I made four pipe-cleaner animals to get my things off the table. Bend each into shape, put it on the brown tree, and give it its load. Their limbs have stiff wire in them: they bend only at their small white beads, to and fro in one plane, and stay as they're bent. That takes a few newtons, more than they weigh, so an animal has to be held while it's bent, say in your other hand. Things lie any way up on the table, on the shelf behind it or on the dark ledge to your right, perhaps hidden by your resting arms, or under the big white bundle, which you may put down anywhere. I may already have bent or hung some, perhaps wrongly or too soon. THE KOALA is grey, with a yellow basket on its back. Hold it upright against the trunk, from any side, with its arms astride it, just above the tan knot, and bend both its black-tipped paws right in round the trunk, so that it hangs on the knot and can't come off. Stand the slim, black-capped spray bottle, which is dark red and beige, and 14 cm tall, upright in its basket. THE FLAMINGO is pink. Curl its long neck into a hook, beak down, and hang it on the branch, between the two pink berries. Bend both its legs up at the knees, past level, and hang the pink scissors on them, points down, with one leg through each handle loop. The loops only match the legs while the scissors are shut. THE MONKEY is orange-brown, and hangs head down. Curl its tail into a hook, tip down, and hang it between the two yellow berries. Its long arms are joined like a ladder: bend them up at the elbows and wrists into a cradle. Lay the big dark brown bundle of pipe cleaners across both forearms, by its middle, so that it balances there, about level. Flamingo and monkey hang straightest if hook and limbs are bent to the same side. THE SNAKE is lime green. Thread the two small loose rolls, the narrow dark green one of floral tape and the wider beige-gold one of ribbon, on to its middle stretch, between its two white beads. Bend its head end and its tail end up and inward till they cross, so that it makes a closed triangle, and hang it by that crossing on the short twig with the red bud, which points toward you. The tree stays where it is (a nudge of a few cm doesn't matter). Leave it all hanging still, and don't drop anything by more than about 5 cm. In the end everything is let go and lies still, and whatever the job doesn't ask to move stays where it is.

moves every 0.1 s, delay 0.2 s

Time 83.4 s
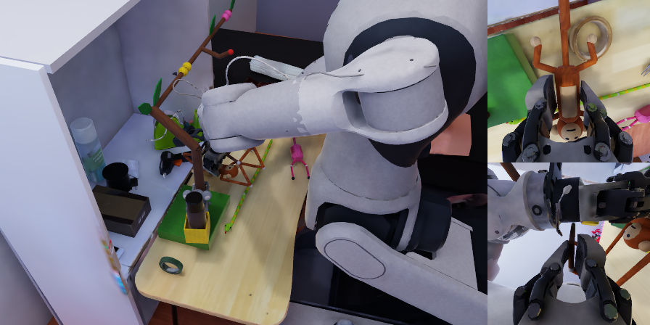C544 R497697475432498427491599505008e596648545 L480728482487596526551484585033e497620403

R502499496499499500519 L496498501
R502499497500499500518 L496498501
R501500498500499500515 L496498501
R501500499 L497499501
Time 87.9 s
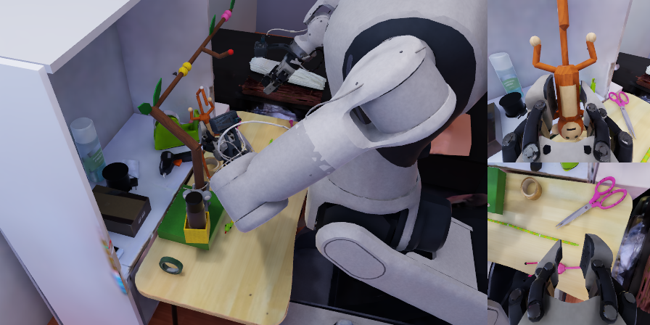C544 R518696537440580496511513598026e604587563 L475682481443479579581500559033e503638375

R496494502
L502501501
hold
hold
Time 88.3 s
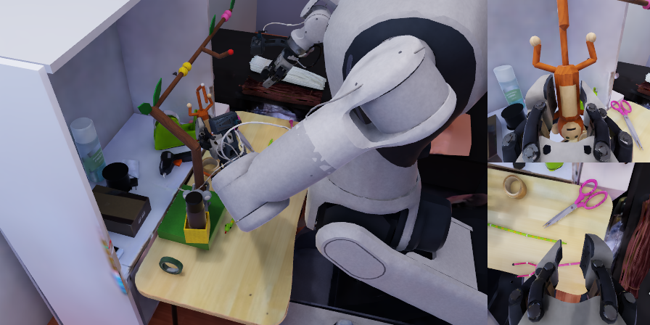C544 R517693540443582506513502599026e603585562 L474679480446471579582503558033e504639376

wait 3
L490502511500498500490
L480505521499496501490
L482503518499497501490
L481504517500497501490
L477506521500496501490
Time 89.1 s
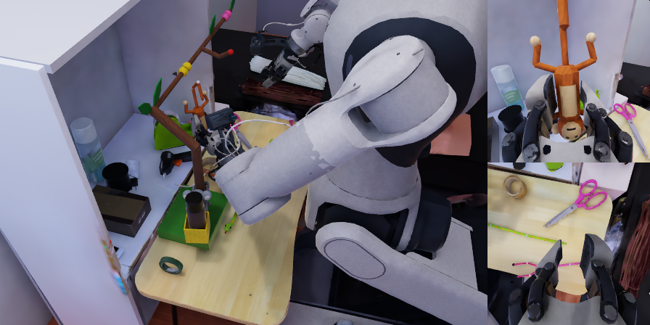C544 R517693540443582506513502599026e603585562 L470680485443471577580502560033e505640381

L482504517499496501490
L481497515499493501490
L476491517499490501490e510503521
L481476516500493500490e500497509
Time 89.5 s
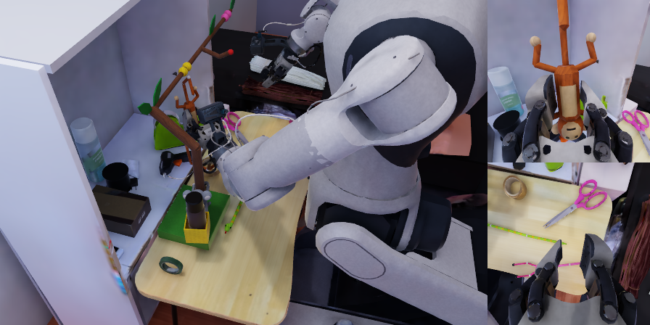C544 R517693540443582506513502599026e603585562 L463681493439471574577503564033e508641390

L485468508501495500490
L490461503
L494459502
L501467496500499500490
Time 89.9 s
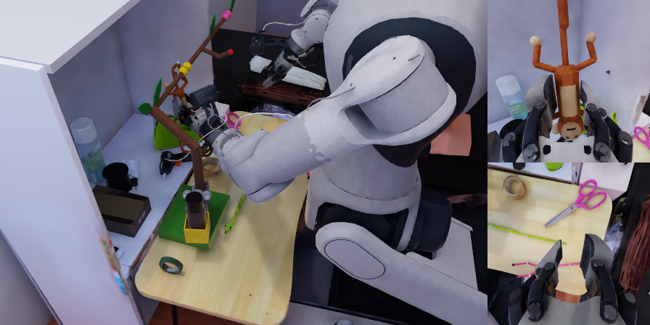C544 R517693540443582506513502599026e603585562 L457672498433471568571504571033e507640392

L508474492500498500490
L511486491
L510493491501499500490
L508502491501498502490e507510492
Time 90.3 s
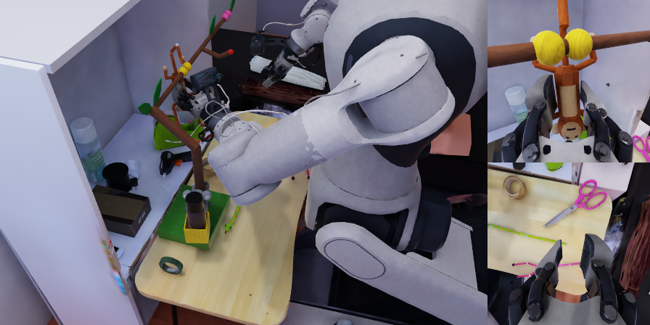C544 R517693540443582506513502599026e603585562 L458661496432471567569503572033e502635387

L508509491501498503490e512514495
L504515492502498503490
L504516496503499504490
L502519499502499504490
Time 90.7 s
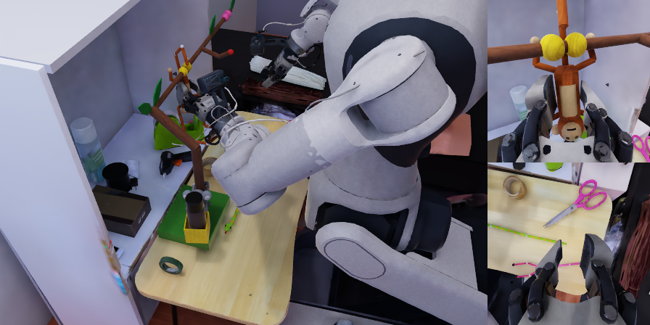C544 R517693540443582506513502599026e603585562 L461661493431467565568504574033e504638385

L499515501502499504490
L496511501502498504490
L495508501502498503490
L494508500501499503490
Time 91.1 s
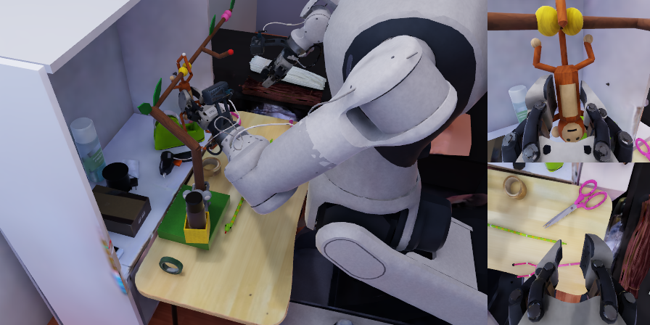C544 R517693540443582506513502599026e603585562 L462666493433460563567504574033e509643389

L494508500501499503490
L493508500501498503490
L494507499
L495505498
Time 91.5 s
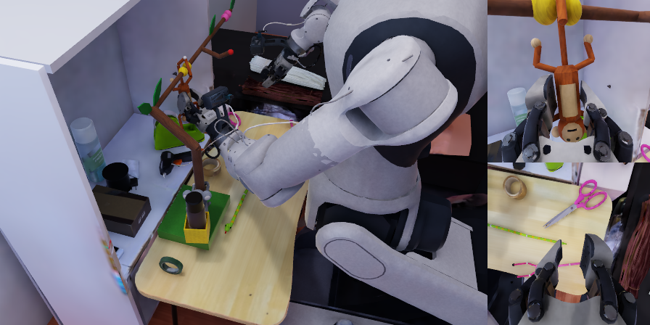C544 R517693540443582506513502599026e603585562 L461668495435455561566505575033e513645394

L497503498e505504500
L497503498e505504500
L497503497
L497502498500500500520
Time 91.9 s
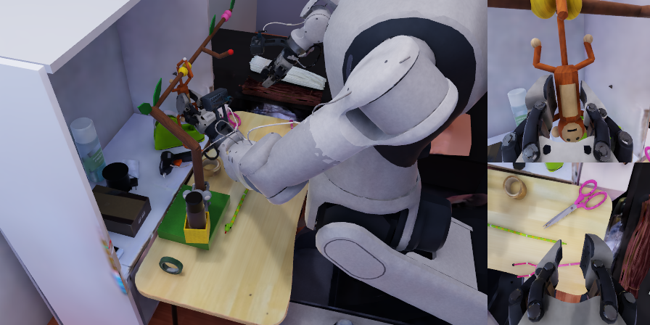C544 R517693540443582506513502599026e603585562 L460669495435454560566505575033e515645397

L497501498500500501520
L498501499500499501517
L502499501
L503499502
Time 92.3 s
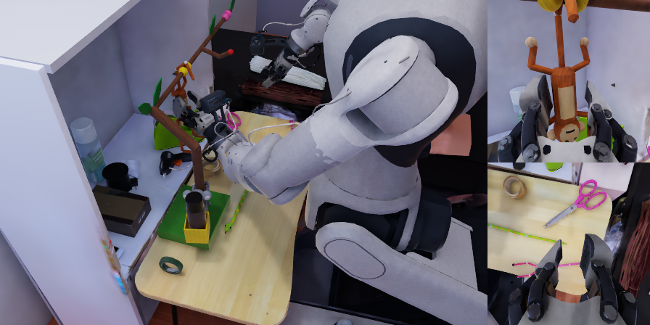C544 R517693540443582506513502599026e603585562 L459670494434454560565506576049e516646397

hold
hold
hold
hold
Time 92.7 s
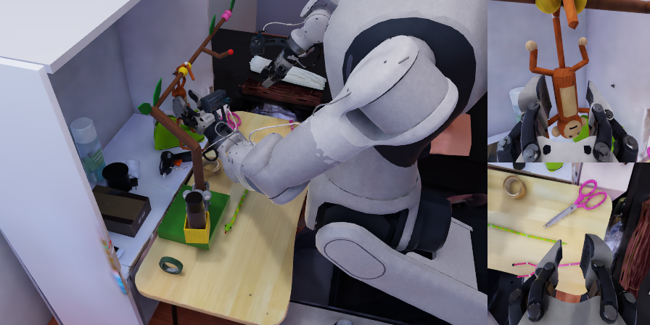C544 R517693540443582506513502599026e603585562 L459669494434454560565505576051e516646397

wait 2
L508506492500505500500
L517512485500509500500
L520517480499511500500
L522516481499511500500
R500513508499503495540 L513510488499506500500
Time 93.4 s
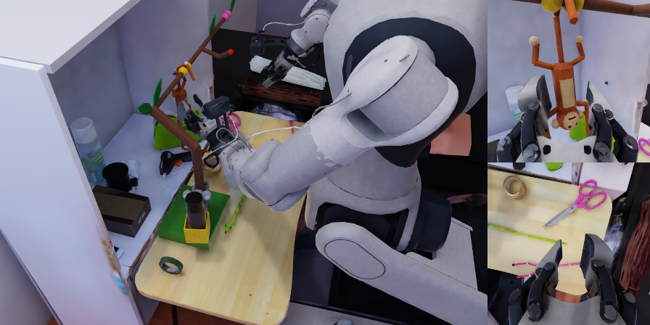C544 R517693540443582506513502599026e603586563 L464672491439453564571505570051e515647392

R501526517498506490540 L505505495
R500523516499505491540 Le504504495
R503519519498506493534 Le505504495
R508519524497509493522 L496502497
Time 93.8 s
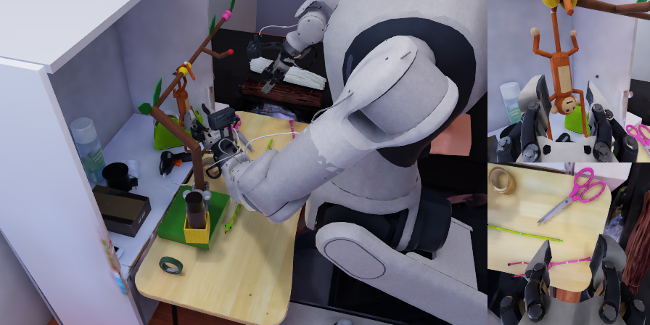C544 R517699544451587507517502598063e604592563 L469675487445454569576506564051e515647387

R509518524498508493510 L498501499
R513515524498507494500
R517513527498506495500e504500499
R518512527498506495500
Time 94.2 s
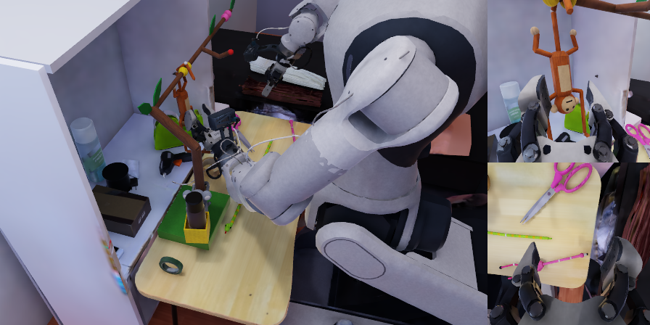C544 R520706553460591509527503596090e606599563 L469675487444454569576505565051e516648386

R521509527499504495500
R525509526500503495500
R525508526501503495500
R527509522500502495500 Le504503496
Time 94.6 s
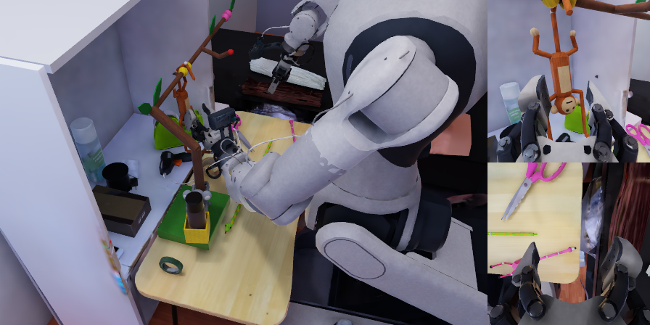C544 R527710563466594508534504594090e606596563 L468675487445454569576506565051e516648386

R529508522500501495500 Le505504496
R529508521500501495500 L498501498
R530509518501500494500
R532510515501499494500
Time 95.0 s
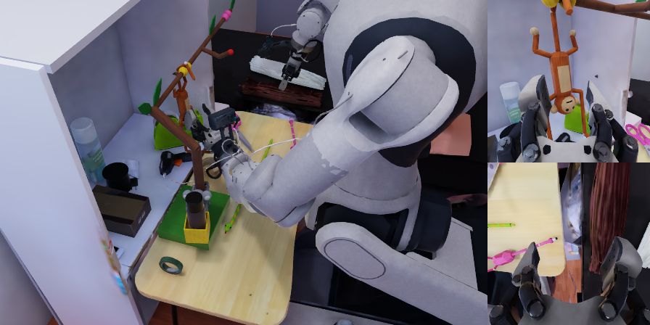C544 R538714572473596509536502593090e604590563 L468675487444454569576505565051e517649386

R531509513500498495500
R521506508500499496500
R517506506500499496500
R516506503500498497500
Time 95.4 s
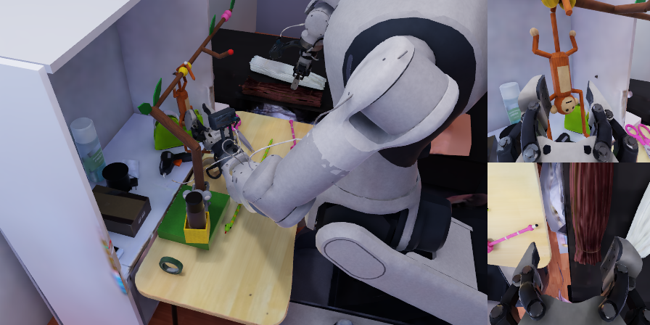C544 R548717577479597509535499594090e603588563 L469675487445454569576505565051e517649386

R518506504500498497500
R515505502500498497500
R512505503500499497500
R510504501
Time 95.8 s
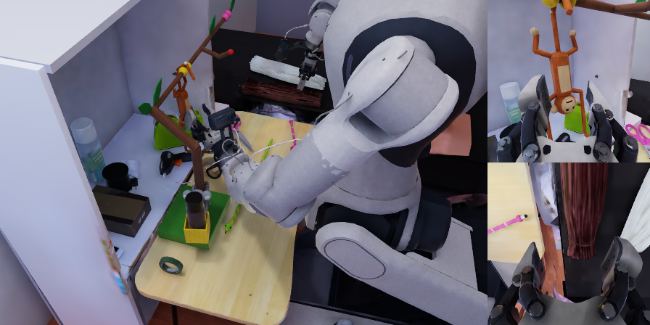C544 R554718579482598508533498595090e602587563 L468675487444454569576505565051e517649386

R509504501500499498500
R509504501
R508503501500499498500 Le504503497
R508503501 Le504503497
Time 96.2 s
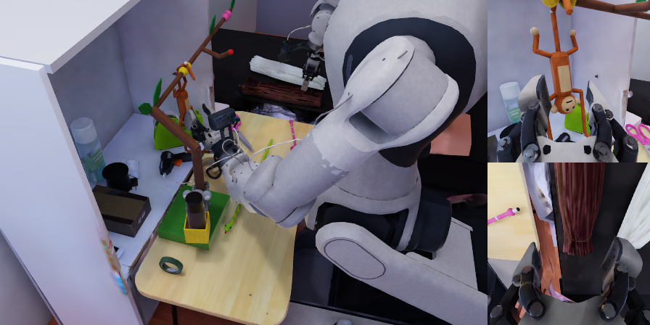C544 R557720580484598508531497595090e602587563 L468675487444454569576505565051e517649385

R506502500 L498500498
R504501500
R502501500 L501499501
R502501499e504503500 L501499502
